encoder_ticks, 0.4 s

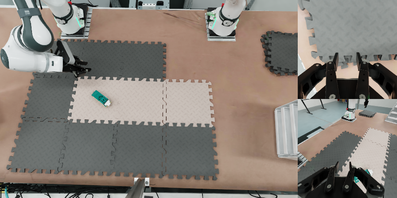R joints 11 3 -1 -130 41 111 -134, 416 -296 215, -34 55 -76, 86 52 -1, 42. L joints 34 17 47 -135 -35 141 123, 92 1015 101, 14 -3 -99, -24 -97 -1, 42. Camera 872 45 1041, -32 -2 -95, -2 100 -1
2177,2087,2037,571,2512,3316,522,42,2436,2243,2586,509,1649,3655,3448,42

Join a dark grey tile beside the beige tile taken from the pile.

2177,2087,2037,571,2512,3316,522,42,2522,2350,2549,623,1603,3606,3484,42
